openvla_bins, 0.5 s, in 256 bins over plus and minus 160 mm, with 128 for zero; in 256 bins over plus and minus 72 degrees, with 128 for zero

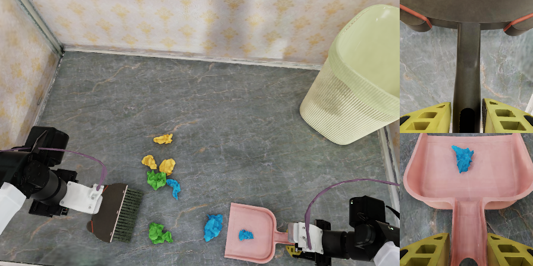R 230 273 656, -64 22 74, 16 -90 41, 25. L -327 165 626, -16 43 89, -12 88 -45, 23. Camera 757, 0 -39 -92

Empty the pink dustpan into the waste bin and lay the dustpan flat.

128 127 131 128 129 128 0 158 148 124 128 129 128 0
